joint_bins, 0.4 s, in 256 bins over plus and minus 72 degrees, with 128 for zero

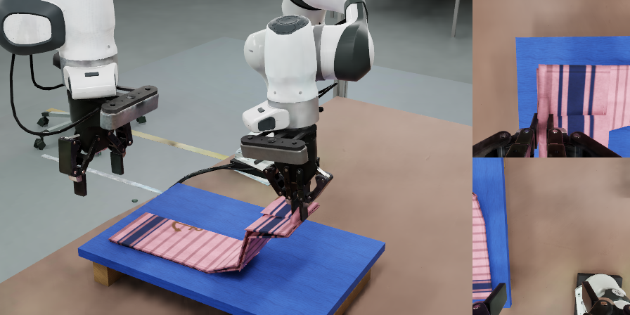R joints 34 -56 11 -155 10 99 33, 174 -320 352, 1 0 -100, 10 -99 0, 87. L joints -30 28 -34 -91 23 116 14, 394 -41 248, 9 1 -100, -99 -11 -9, 12. Camera 1003 -1040 892, -55 72 -42, 80 60 0

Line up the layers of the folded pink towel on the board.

128 128 128 128 128 128 128 254 113 107 126 111 143 126 101 0
